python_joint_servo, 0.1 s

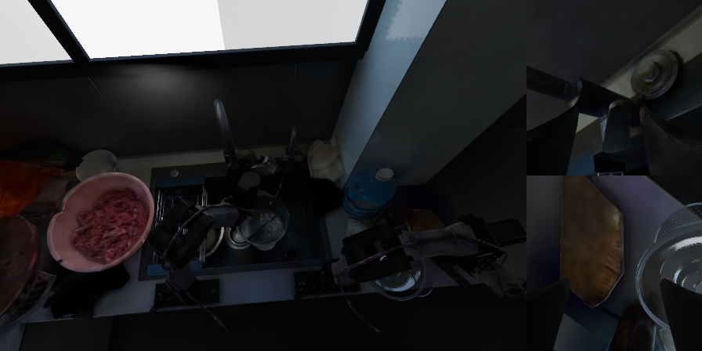R joints -84 87 75 -53 12 63, 30 -576 153, -17 -42 -89, -52 80 -28, 87. L joints -41 105 45 45 -38 37, 414 27 113, 98 -4 -19, -17 -69 -71, 59. Camera -99 -26 977, 47 -2 -88, -8 -100 -2
right.servo_j([-1.474, 1.527, 1.310, -0.931, 0.207, 1.102])
right.gripper.move(0.087)
left.servo_j([-0.718, 1.836, 0.790, 0.793, -0.670, 0.643])
left.gripper.move(0.059)

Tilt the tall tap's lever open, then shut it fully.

left.servo_j([-0.790, 1.763, 0.788, 0.656, -0.729, 0.570])
left.gripper.move(0.060)
